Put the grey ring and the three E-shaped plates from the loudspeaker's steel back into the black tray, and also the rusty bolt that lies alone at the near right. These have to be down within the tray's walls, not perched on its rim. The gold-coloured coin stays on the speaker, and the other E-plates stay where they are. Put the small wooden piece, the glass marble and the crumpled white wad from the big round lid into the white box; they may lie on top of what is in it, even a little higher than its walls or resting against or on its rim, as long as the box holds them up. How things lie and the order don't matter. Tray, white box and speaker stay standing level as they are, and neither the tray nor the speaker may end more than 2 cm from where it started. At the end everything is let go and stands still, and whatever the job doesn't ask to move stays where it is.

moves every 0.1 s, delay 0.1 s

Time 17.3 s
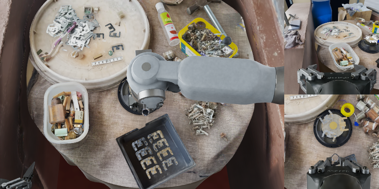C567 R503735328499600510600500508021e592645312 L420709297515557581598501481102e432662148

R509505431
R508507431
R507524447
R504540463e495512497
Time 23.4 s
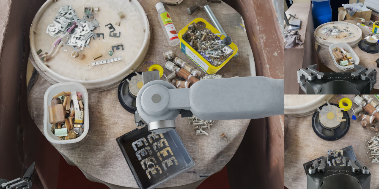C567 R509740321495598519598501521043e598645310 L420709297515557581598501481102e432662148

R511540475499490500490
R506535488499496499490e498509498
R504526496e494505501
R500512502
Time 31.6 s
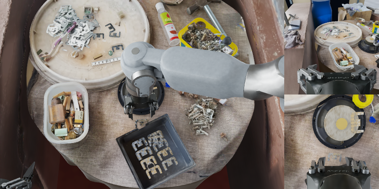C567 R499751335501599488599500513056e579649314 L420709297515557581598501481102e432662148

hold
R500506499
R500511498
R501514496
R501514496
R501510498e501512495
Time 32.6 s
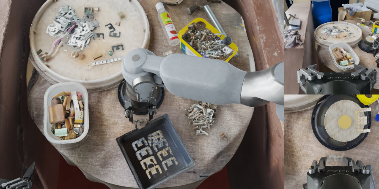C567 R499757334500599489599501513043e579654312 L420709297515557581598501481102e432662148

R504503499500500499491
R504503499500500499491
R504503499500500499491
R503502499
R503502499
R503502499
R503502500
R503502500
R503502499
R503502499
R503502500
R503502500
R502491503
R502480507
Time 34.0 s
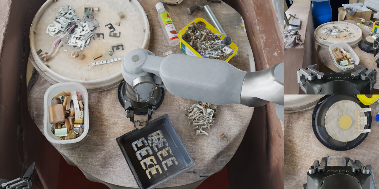C567 R500756334502599488599500513043e579652313 L420709297515557581598501481102e432662148

R497459510501497501490
R494445510502494502490
R497457487504484504490
R502474462505476504490
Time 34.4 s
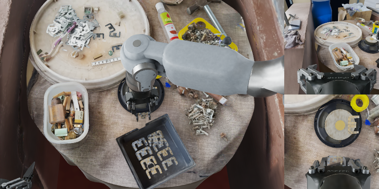C567 R501741335502600491597500523043e583646314 L420709297515557581598501481102e432662148

R504491444504472503490
R503497443505472504490e516487500
R502518456504477504490e508494500
R503534472503480502490
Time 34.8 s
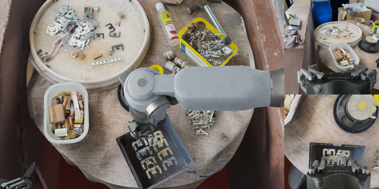C567 R502742316499600500582501558043e589645313 L420709297515557581598501481102e432662148

R502534485500490500490
R499526491
R497512500e493493504
R498503499e495488505
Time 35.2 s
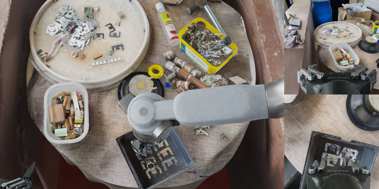C567 R503754311500600499577501564043e588648312 L420709297515557581598501481102e432662148

R497497503
R496497502
R496497502
R497497501
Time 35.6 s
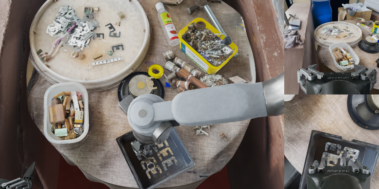C567 R503754312500600500577500564043e587646313 L420709297515557581598501481102e432662148

R497497500
R498498500
R498499500
hold
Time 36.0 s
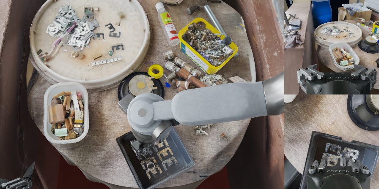C567 R503753312500600500577501564043e587645314 L420709297515557581598501481102e432662148

hold
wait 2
R500499500500500500514
R500499500500500500513
R500489501501500500510e497478507
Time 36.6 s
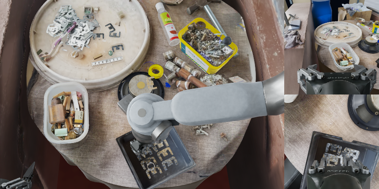C567 R502753312499600500576501565052e587643314 L420709297515557581598501481102e432662148

R501478500e497468509
R502466507501495501500
R503460511501492502500
R503466522502486505500
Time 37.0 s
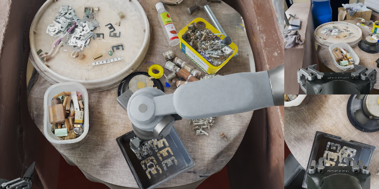C567 R503741314498600500573501569054e586628316 L420709297515557581598501481102e432662148

R503475528503480507500e483398503
R515486539505478505500e479409497
R516493543505477505500
R516499544504479505500
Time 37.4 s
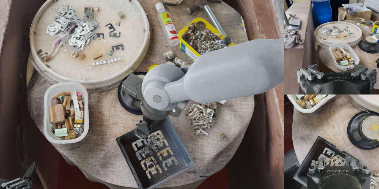C567 R503734328483599501541506591054e584603316 L420709297515557581598501481102e432662148

R512502540502480506500e503488496
R511503540502480506500e495486498
R512502543504480505500
R511502542503480506500
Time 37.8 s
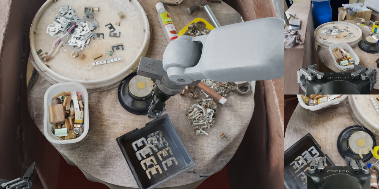C567 R506734341475597498513505599054e584599315 L420709297515557581598501481102e432662148

R510502542503480507500
R510504543503481506500
R510506541502482506500
R507508534502491503500e500524505
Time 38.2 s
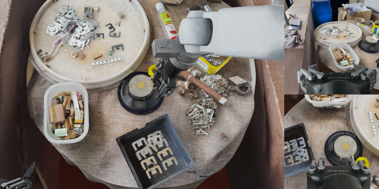C567 R508735355465593491481502598054e583602316 L420709297515557581598501481102e432662148

R506510527e502524504
R499506511
R500503505
hold
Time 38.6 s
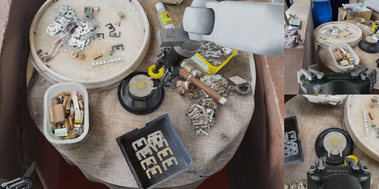C567 R510737362466594492480501598054e583608317 L420709297515557581598501481102e432662148

hold
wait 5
R498504499
R497508499500499500500
R496510499
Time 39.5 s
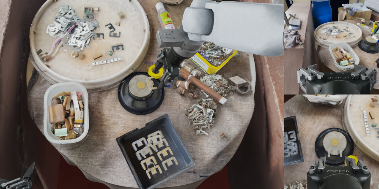C567 R509739362466594492480501598054e582610318 L420709297515557581598501481102e432662148

R496510500
R497508501e503513501
R498505501e505512500
R499502500500500501479
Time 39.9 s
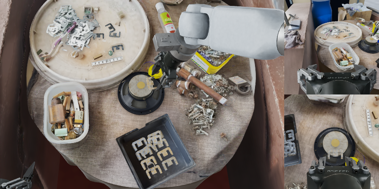C567 R508742362466594492479501598052e582613318 L420709297515557581598501481102e432662148

R500501500500500500479
R501501501500500500485
R501500501500500500491
R501500500500500500491
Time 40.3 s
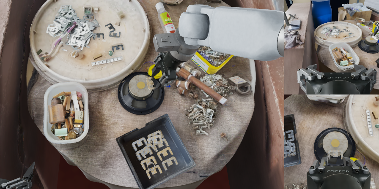C567 R508742362466594492479501598043e583613318 L420709297515557581598501481102e432662148

R501500500500500500491
R501489498
R500478496
R499477481500510500490
R498483465500520500490e540490488
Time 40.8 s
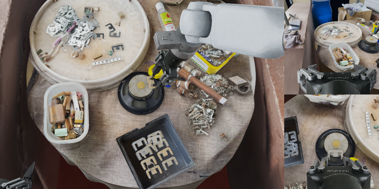C567 R508736358466594497491500600043e590610315 L420709297515557581598501481102e432662148

R498493450499522501490e543501487
R494498448498523502490
R496501446498524501490
R496502447499524501490
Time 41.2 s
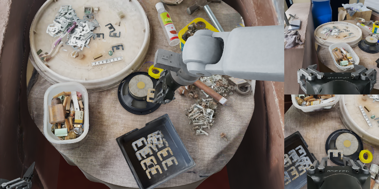C567 R508735341467594511529499596043e602612311 L420709297515557581598501481102e432662148

R496502446498523501490e514514495
R496502447498523501490e503509499
R498507451499523500490
R498512450499523500490
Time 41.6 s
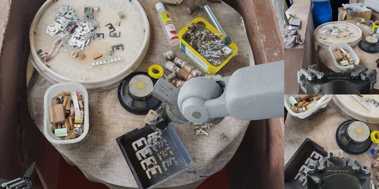C567 R508737325472593521559500581043e605619310 L420709297515557581598501481102e432662148

R497527460499514500490
R496539468498505501490
R501537485499503500490
R502529494
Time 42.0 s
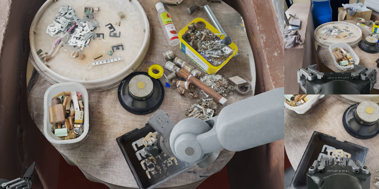C567 R506749313474593524570501572043e602630311 L420709297515557581598501481102e432662148

R501515500
R501506499e502508498
Re503505498
hold
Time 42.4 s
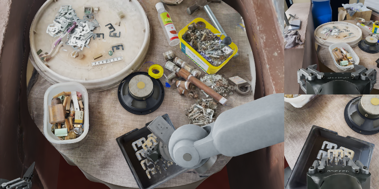C567 R506753313474594524570501571043e601634311 L420709297515557581598501481102e432662148

hold
hold
R500499501500500500514
R500499501500500500513
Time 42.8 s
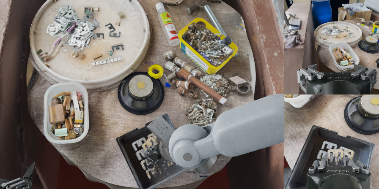C567 R506753313474594524570501571048e602634311 L420709297515557581598501481102e432662148

R500487501500500500510
R501475500
R515465502500501501500
R532462502501503501500
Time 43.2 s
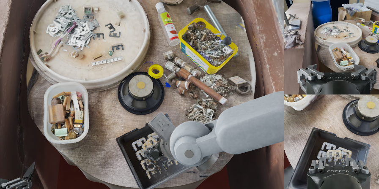C567 R509745314475594524571501571054e608631307 L420709297515557581598501481102e432662148

R549476503502508501496e556488466
R559492501502511501500e562499454
R565502499501513502490
R565503498501513502492
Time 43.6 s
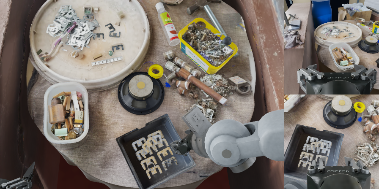C567 R532739316477592532580500560049e629626291 L420709297515557581598501481102e432662148

R566504499501513502488
R564503501501513502492e544498429
R557512505501512501494e531503441
R548520508501511502500
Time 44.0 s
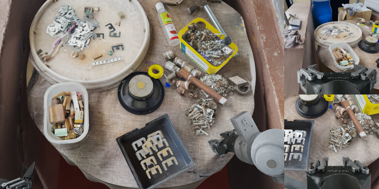C567 R560742317481590538590501544038e645625268 L420709297515557581598501481102e432662148

R527524509500507501500
R510525508
R498514504
R500506500
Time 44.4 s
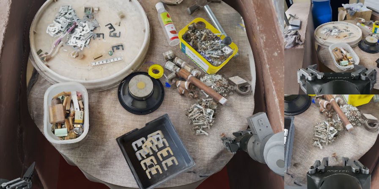C567 R565749320483590539592501540037e646626265 L420709297515557581598501481102e432662148

R499501498
R498501498
R498501498
R498501498
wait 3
R499505501500495500500
R499511502500491500500
R503513504500493499500
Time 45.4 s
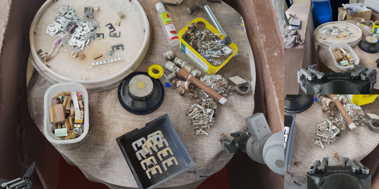C567 R564751320479590538589502546037e646627266 L420709297515557581598501481102e432662148

R502513505500496499500
R501510504
R500506503
R500503502500500500469
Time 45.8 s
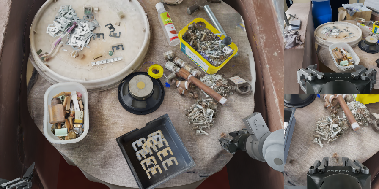C567 R564755321478590537587501549032e644628269 L420709297515557581598501481102e432662148

R501502501500500500469
R501501501501500500480
R501500501501500500488
R501501500500500500488
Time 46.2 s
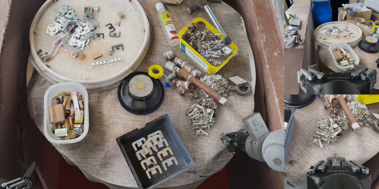C567 R563756322478590537587501549019e644628269 L420709297515557581598501481102e432662148

R502501500500500499488
R501490500
R501480500
R490463500501501501490
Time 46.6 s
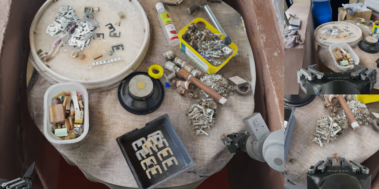C567 R564753321479591536587501549019e645627268 L420709297515557581598501481102e432662148

R482454498
R460463492501501501490
R446478487501502501490
R436489480501500502490e472527546
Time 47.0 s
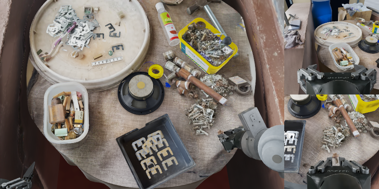C567 R552739318481591538589500545019e642628272 L420709297515557581598501481102e432662148

R437495478501501501490e465536546
R436500477
R436502477499500502490
R453518484
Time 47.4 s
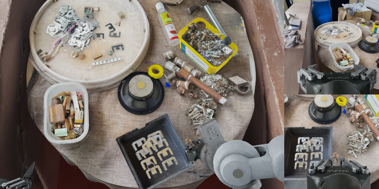C567 R525740309481590538590501543019e627642290 L420709297515557581598501481102e432662148

R468532490e468540513
R488533496e483531501
R496525498
R499512502
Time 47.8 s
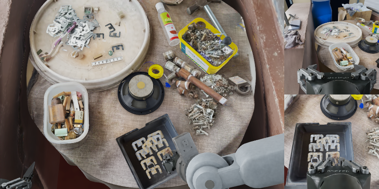C567 R519751308480590538590501543019e618651295 L420709297515557581598501481102e432662148

R500504500
hold
hold
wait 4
R499499500501500500514 L503502510498498500500
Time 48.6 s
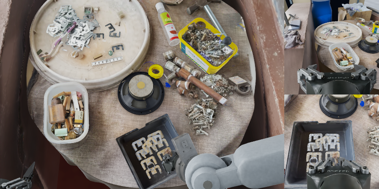C567 R519752308480590538590501543020e618652295 L420710297515558580598500482102e428663151

R499499500500500500513 L505504521495496499500
R500490499500500500510 L512503538493495499500e429501534
R500479501 L514505548492492499500e382471555
R504464504 L519513553487492499500e373468590
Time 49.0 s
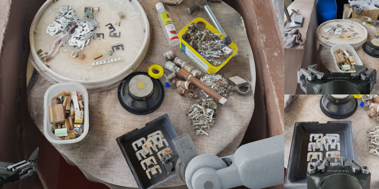C567 R520748307481590538590501543030e619649295 L422710310509562578599497490102e412665164

R507454506 L520518558484490499500e388479623
R521455513 L516520563482488500490e418497640
R534461518 L511521565481487501490e452513644
R547473522e549472452 L507518567481487503480e479516639
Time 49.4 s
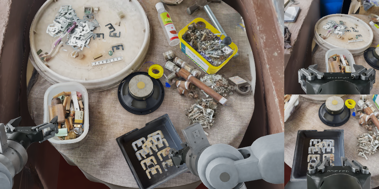C567 R530731311480590538590501544030e631638285 L432716332503575566599491506091e385665206

R550482524e546477444 L508516570481487502485e502519635
R549489522 L510513575482487502478e520518632
R545490522 L513511578483487501485e534514624
R535492518 L514509575485488500477e543505609
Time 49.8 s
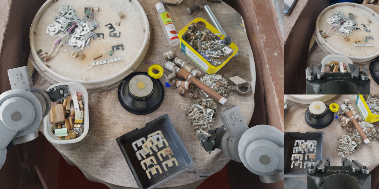C567 R547727318479590537590502544030e644630269 L438721355495587549597494522068e390670243

R526494514 L510510566487488500484
R512497507 L505519556487488499484
R505498505 L509523554487488498492e546479567
R501499502 L499534540489490500495e535477550
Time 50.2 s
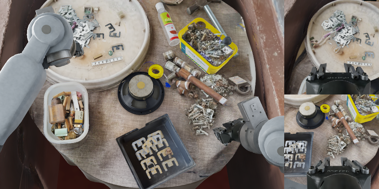C567 R553726320480590538590501543030e648627261 L446727382491595530592497538047e410669277

R501499502 L495540531492492500500
R501499502 L490538514494495501500
R501499502 L493528506497498500500e503490509
R501499502 L494514502e496492503
